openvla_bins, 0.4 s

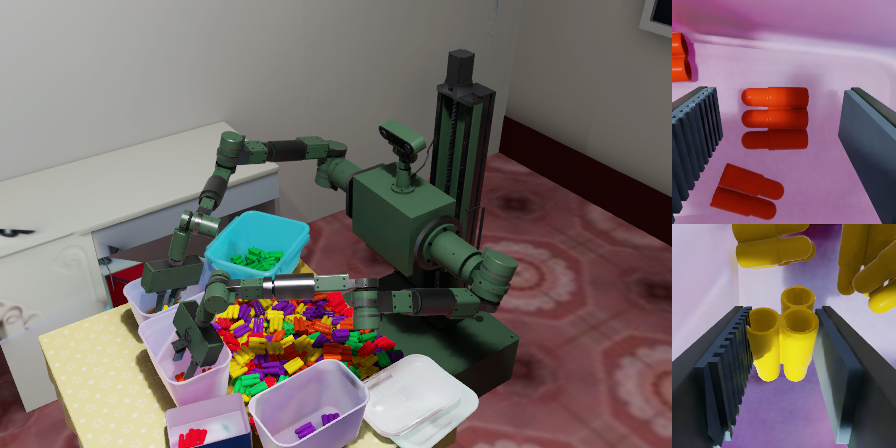R -468 230 1849, -30 85 43, 72 -10 69, 28. L -378 352 1683, -40 79 47, -56 -62 55, 54. Base. Camera 1306, 0 -83 -56

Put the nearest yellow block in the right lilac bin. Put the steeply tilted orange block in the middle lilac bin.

124 139 133 129 127 130 51 131 121 124 128 127 127 158 128 128 128
